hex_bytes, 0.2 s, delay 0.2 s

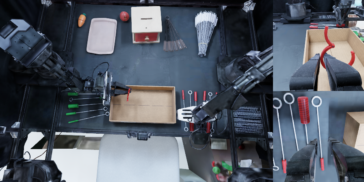R 229 763 73, -4 100 -3, -100 -4 2, 16. L -40 726 187, 99 8 -6, -6 -3 -100, 5. Camera 831, -1 97 25, 100 1 0

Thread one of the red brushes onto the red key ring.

7FE8037F57FF8087F9BE18077F2807800800800FFF
